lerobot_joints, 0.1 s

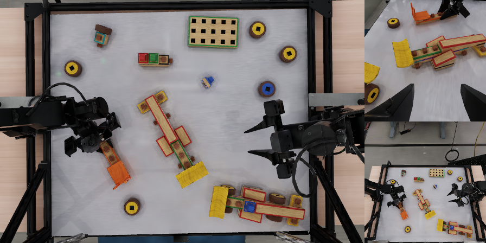R joints 10 48 42 -32 0 0, -49 -181 204, -15 78 -61, 98 18 0, 45. L joints 10 78 20 -15 41 63, -78 237 13, -61 -34 -71, 49 -87 0, 31. Camera 0 -11 858, 0 0 -100, -1 -100 0
{"right_j1.pos": 10.0, "right_j2.pos": 47.6, "right_j3.pos": 42.0, "right_j4.pos": -32.1, "right_j5.pos": -0.3, "right_j6.pos": -0.4, "right_grip.pos": 56, "left_j1.pos": 9.8, "left_j2.pos": 77.6, "left_j3.pos": 19.9, "left_j4.pos": -14.7, "left_j5.pos": 41.1, "left_j6.pos": 62.8, "left_grip.pos": 39}

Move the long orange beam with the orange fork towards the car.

{"right_j1.pos": 10.0, "right_j2.pos": 47.6, "right_j3.pos": 42.0, "right_j4.pos": -32.1, "right_j5.pos": -0.3, "right_j6.pos": -0.4, "right_grip.pos": 57, "left_j1.pos": 9.8, "left_j2.pos": 77.6, "left_j3.pos": 19.9, "left_j4.pos": -14.7, "left_j5.pos": 41.1, "left_j6.pos": 62.8, "left_grip.pos": 57}
